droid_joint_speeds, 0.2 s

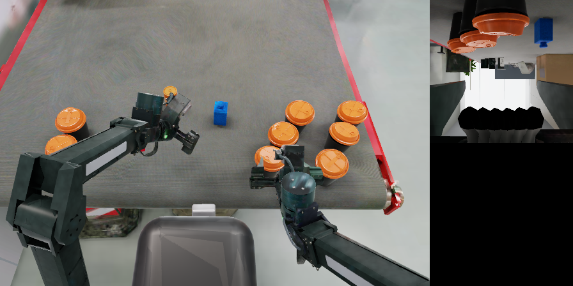R joints 21 74 24 32 20 7, 365 -169 186, 94 3 -35, -3 100 0, 87. L joints -17 112 76 -11 14 18, 485 89 141, 56 -42 -72, 60 80 -1, 87. Camera -17 -1 842, 55 0 -84, 2 -100 2

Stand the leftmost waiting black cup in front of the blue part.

[0.19, 0.40, -0.02, 0.50, 0.49, 0.18, 0.00, 0.00, 0.00, 0.00, 0.00, 0.00, 0.00, 0.00]
